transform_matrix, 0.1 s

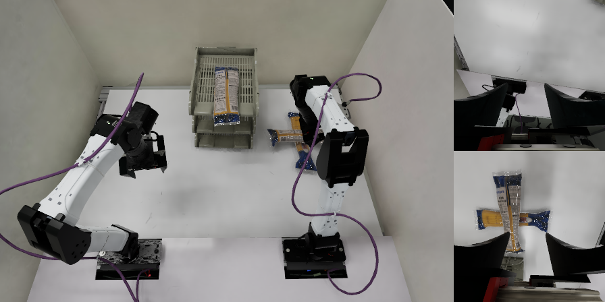R 381 -327 147, -1 -53 -85, -100 1 1, 85. L 208 228 209, 24 6 -97, 19 -98 -1, 85. Camera -161 -12 944, 51 -1 -86, -1 -100 0
right matrix: -0.002 -1.000 -0.015 0.381 -0.846 0.010 -0.532 -0.327 0.533 0.012 -0.846 0.147; gripper: 0.085
left matrix: 0.951 0.189 0.244 0.208 0.181 -0.982 0.056 0.228 0.250 -0.010 -0.968 0.209; gripper: 0.085

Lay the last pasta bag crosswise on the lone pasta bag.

right matrix: 0.006 -1.000 -0.014 0.380 -0.849 0.002 -0.528 -0.324 0.528 0.015 -0.849 0.148
left matrix: 0.951 0.189 0.245 0.208 0.180 -0.982 0.057 0.229 0.251 -0.010 -0.968 0.209
